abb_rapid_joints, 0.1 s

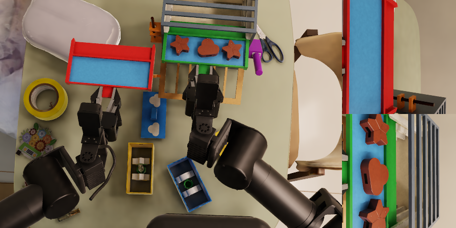R joints -16 -17 50 -109 -48 28 -65, 488 -18 214, 89 -3 -45, -3 -100 0, 28. L joints 1 59 -44 -126 55 4 51, 424 217 199, 91 -3 -42, -3 -100 0, 28. Camera 163 45 1168, 22 1 -97, 5 -100 0
T_ROB_R: MoveAbsJ [-16.4,-17.3,49.5,-109.1,-48.3,27.6,-64.9], vmax, fine, tool0;
T_ROB_R: g_MoveTo 27.9;
T_ROB_L: MoveAbsJ [1.3,59.1,-43.6,-125.8,55.5,3.8,50.7], vmax, fine, tool0;
T_ROB_L: g_MoveTo 27.9;

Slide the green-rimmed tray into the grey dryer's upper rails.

T_ROB_R: MoveAbsJ [-18.6,-16.1,48.6,-105.9,-48.9,27.7,-63.3], vmax, fine, tool0;
T_ROB_R: g_MoveTo 0.0;
T_ROB_L: g_MoveTo 0.0;
